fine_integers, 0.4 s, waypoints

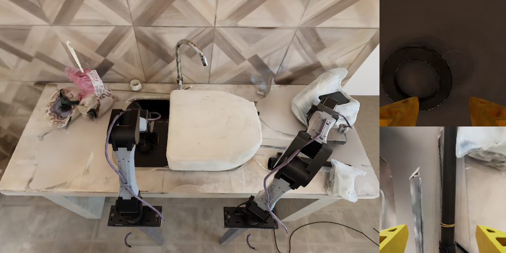R 262 -512 141, -6 -43 -90, -99 13 0, 61. L 401 234 -102, 20 -1 -98, -1 -100 1, 45. Camera -184 8 979, 54 1 -84, 1 -100 0
26180,-51175,14116,18294,-20817,4141,6093,40056,23439,-10225,31188,-68,3124,4542

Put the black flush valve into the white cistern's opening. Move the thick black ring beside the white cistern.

25141,-51197,1723,18164,-20968,3894,6000,40229,23215,-15421,31187,-76,2981,4534
